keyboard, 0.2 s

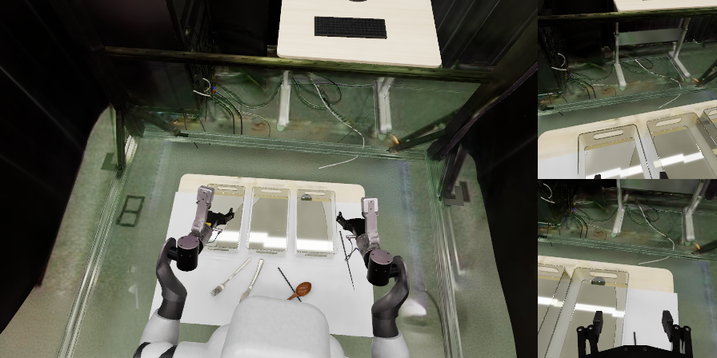R 286 1035 400, -5 58 81, 100 0 6, 71. L -156 1056 427, 22 61 76, 97 -3 -26, 71. Camera 1292, 1 89 46, 100 -1 0

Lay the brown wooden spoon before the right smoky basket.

R> a6 f6 s6 q2 x34
